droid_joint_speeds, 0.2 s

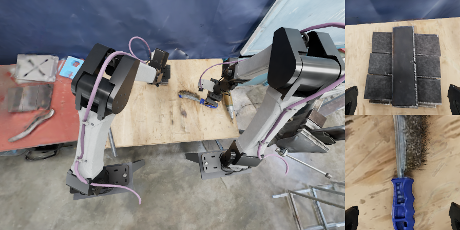R joints -12 126 56 -17 -15 -78, 329 -268 92, 10 24 -97, 91 -41 0, 89. L joints -31 144 86 5 -16 -20, 498 -5 114, 63 -5 -77, -9 -100 -1, 90. Camera 63 2 741, 26 -9 -96, -13 -99 6

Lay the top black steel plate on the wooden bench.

[-0.01, 0.02, -0.02, 0.04, -0.02, -0.01, 0.02, 0.00, 0.00, 0.00, 0.00, 0.00, 0.00, 0.01]
